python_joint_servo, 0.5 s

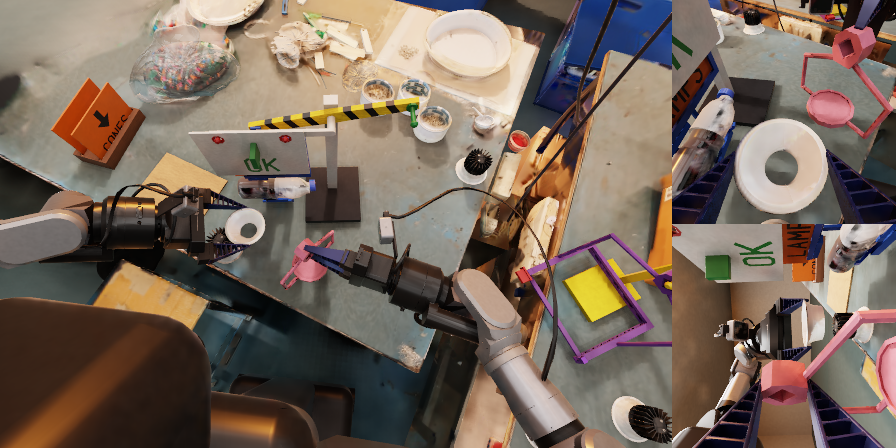R joints -7 -67 27 -107 15 -51 64, 302 -101 178, 28 96 1, -1 1 -100, 40. L joints -46 80 -57 -124 -68 -19 -44, 348 43 143, 26 -85 -46, -96 -29 0, 81. Camera 146 -165 762, 35 4 -94, 11 -99 0
right.servo_j([-0.128, -1.175, 0.476, -1.865, 0.266, -0.896, 1.119])
right.gripper.move(0.040)
left.servo_j([-0.804, 1.391, -0.987, -2.158, -1.182, -0.329, -0.767])
left.gripper.move(0.081)

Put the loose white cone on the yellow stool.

right.servo_j([-0.032, -1.022, 0.501, -1.778, 0.301, -0.830, 0.980])
right.gripper.move(0.027)
left.servo_j([-0.344, 1.450, -0.719, -2.049, -0.989, -0.117, -0.547])
left.gripper.move(0.070)
